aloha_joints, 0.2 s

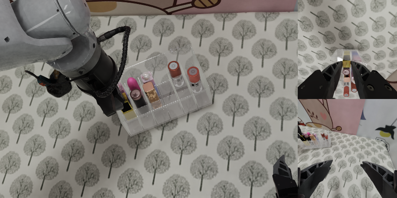R joints -117 -78 123 -135 -2 50 48, 363 -304 132, 79 20 -58, 27 -96 2, 79. L joints -26 -89 61 -76 67 -39 22, 474 24 82, 5 -10 -99, 89 46 0, 20. Camera 170 -217 713, 42 26 -87, 14 -97 -21
[-0.459, -1.557, 1.062, -1.329, 1.178, -0.674, 0.387, 0.26, -2.041, -1.364, 2.151, -2.353, -0.043, 0.874, 0.829, 1.00]

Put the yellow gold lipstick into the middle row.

[-0.464, -1.555, 1.061, -1.336, 1.175, -0.675, 0.385, 0.45, -2.041, -1.364, 2.151, -2.353, -0.043, 0.874, 0.829, 1.00]
